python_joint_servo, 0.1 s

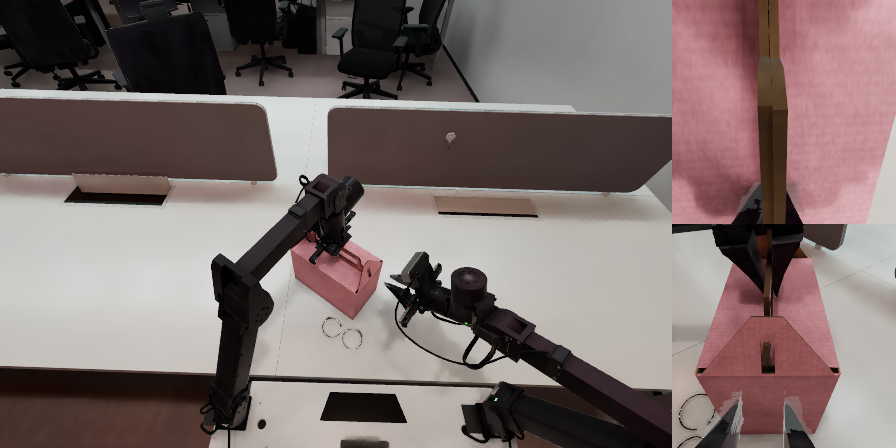R joints 39 54 36 -3 -12 -6, 243 -60 197, 55 74 -38, 80 -60 0, 23. L joints -34 116 120 -86 -2 -87, 341 76 172, 10 -6 -99, 80 -59 11, 6. Camera -100 75 817, 64 0 -77, 2 -100 2
right.servo_j([0.687, 0.942, 0.623, -0.047, -0.206, -0.112])
right.gripper.move(0.023)
left.servo_j([-0.587, 2.016, 2.089, -1.498, -0.034, -1.524])
left.gripper.move(0.006)

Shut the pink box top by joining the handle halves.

right.servo_j([0.687, 0.941, 0.623, -0.047, -0.206, -0.112])
right.gripper.move(0.024)
left.servo_j([-0.593, 2.015, 2.086, -1.498, -0.026, -1.524])
left.gripper.move(0.005)
